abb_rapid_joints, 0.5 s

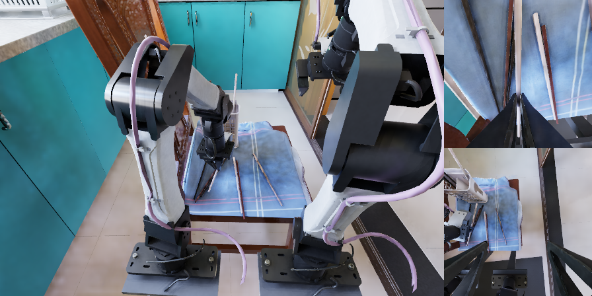R joints -12 74 92 -79 -6 -11, 279 -191 323, 49 0 -87, 1 -100 1, 90. L joints -15 97 57 -45 0 -4, 292 71 60, 9 -2 -100, -20 -98 0, 5. Camera -240 1 556, 78 8 -62, 7 -100 -4
T_ROB_R: MoveAbsJ [-12.1,74.5,91.7,-78.6,-5.8,-11.1], vmax, fine, tool0;
T_ROB_R: g_MoveTo 89.6;
T_ROB_L: MoveAbsJ [-15.1,97.5,57.4,-44.7,-0.3,-3.6], vmax, fine, tool0;
T_ROB_L: g_MoveTo 4.9;

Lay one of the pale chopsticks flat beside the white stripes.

T_ROB_L: MoveAbsJ [-20.3,97.4,58.3,-45.1,-1.2,-11.8], vmax, fine, tool0;
T_ROB_L: g_MoveTo 0.0;
